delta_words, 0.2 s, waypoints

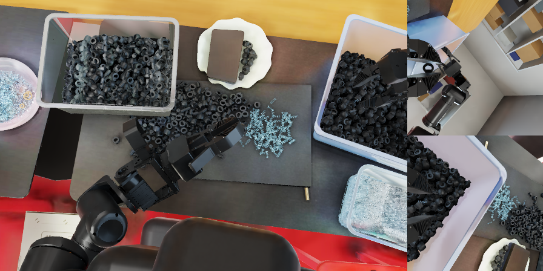R 356 897 249, -41 90 -13, -30 0 95, 36. L 63 801 152, 86 -18 48, 18 -77 -61, 15. Camera 1007, 0 99 17, 100 0 0

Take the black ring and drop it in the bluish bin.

R up 3 tipaway 0 L down 2 tipaway 0 close 7
